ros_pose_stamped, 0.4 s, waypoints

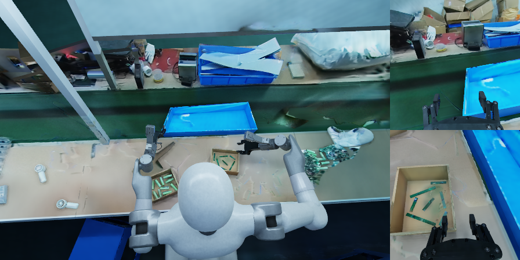R 433 -245 102, 25 70 -67, 97 -22 12, 40. L 568 224 148, 96 -14 -25, -15 -99 -1, 70. Camera -104 49 1332, 48 -3 -88, -6 -100 0
right_pose: {position: {x: 0.4327, y: -0.2445, z: 0.1018}, orientation: {x: -0.699, y: -0.587, z: -0.351, w: 0.209}}
right_gripper: {position: 0.0398}
left_pose: {position: {x: 0.5681, y: 0.2238, z: 0.1477}, orientation: {x: 0.789, y: -0.062, z: 0.610, w: 0.042}}
left_gripper: {position: 0.0704}

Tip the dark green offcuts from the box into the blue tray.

right_pose: {position: {x: 0.4222, y: -0.2454, z: 0.0977}, orientation: {x: -0.684, y: -0.614, z: -0.327, w: 0.219}}
right_gripper: {position: 0.0384}
